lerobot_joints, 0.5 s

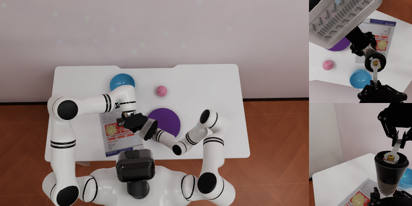R joints 66 98 -19 96 -47 -57 -44, 324 69 175, 49 73 -47, 83 -55 0, 35. L joints -113 -77 -7 -85 76 -65 80, 377 86 286, 29 15 -94, -31 95 5, 10. Camera 10 -42 1392, 32 -1 -95, -2 -100 1
{"right_j1.pos": 66.4, "right_j2.pos": 97.9, "right_j3.pos": -19.5, "right_j4.pos": 96.4, "right_j5.pos": -47.0, "right_j6.pos": -56.5, "right_j7.pos": -44.2, "right_grip.pos": 57, "left_j1.pos": -113.0, "left_j2.pos": -76.5, "left_j3.pos": -7.3, "left_j4.pos": -85.4, "left_j5.pos": 76.5, "left_j6.pos": -64.7, "left_j7.pos": 80.0, "left_grip.pos": 17}

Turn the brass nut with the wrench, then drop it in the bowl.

{"right_j1.pos": 66.4, "right_j2.pos": 97.9, "right_j3.pos": -19.4, "right_j4.pos": 96.5, "right_j5.pos": -46.9, "right_j6.pos": -56.6, "right_j7.pos": -44.2, "right_grip.pos": 0, "left_j1.pos": -109.9, "left_j2.pos": -72.9, "left_j3.pos": -9.4, "left_j4.pos": -91.7, "left_j5.pos": 81.0, "left_j6.pos": -58.6, "left_j7.pos": 97.6, "left_grip.pos": 0}
